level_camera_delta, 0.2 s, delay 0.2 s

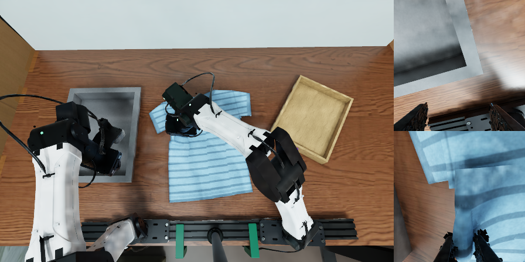R -104 727 266, -42 91 2, 90 42 4, 11. L -273 625 130, 1 100 0, 95 -1 -32, 44. Camera 799, -3 94 35, 100 3 0

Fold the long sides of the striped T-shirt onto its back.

R553422511501499542489 L500500500500500500501
